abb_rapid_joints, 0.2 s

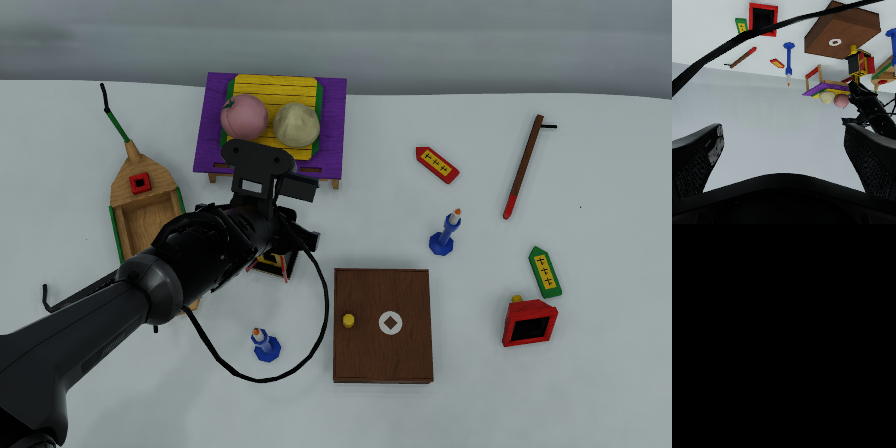R joints 5 1 -28 9 62 -10, 105 -255 302, 80 29 -53, -35 94 -1, 100. L joints -27 119 -70 23 19 -35, 429 113 105, 48 -11 -87, 21 98 -1, 27. Camera 163 18 791, 36 2 -93, 6 -100 0
T_ROB_R: MoveAbsJ [4.9,1.1,-28.0,9.3,62.4,-10.5], vmax, fine, tool0;
T_ROB_R: g_MoveTo 99.8;
T_ROB_L: MoveAbsJ [-27.2,118.7,-69.6,23.5,18.8,-35.4], vmax, fine, tool0;
T_ROB_L: g_MoveTo 27.4;

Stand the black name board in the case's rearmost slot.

T_ROB_L: MoveAbsJ [-27.0,119.8,-68.3,24.5,17.5,-36.5], vmax, fine, tool0;
T_ROB_L: g_MoveTo 0.0;
